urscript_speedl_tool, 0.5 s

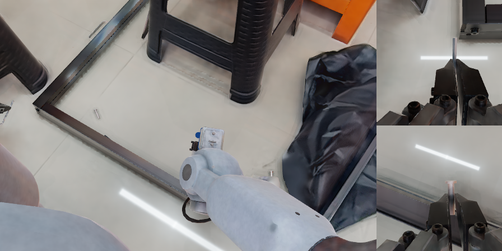R 22 871 294, -5 95 31, 99 10 -13, 7. L -464 851 475, 27 85 45, 85 0 -52, 3. Camera 951, 0 89 45, 100 0 0

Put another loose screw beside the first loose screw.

speedl(in_tool([0.014, -0.021, 0.003, 0.01, 0.01, -0.05]), a=5) # right
rq_move(255) # right
speedl(in_tool([0.000, 0.000, 0.000, 0.00, 0.00, 0.00]), a=5) # left
rq_move(255) # left
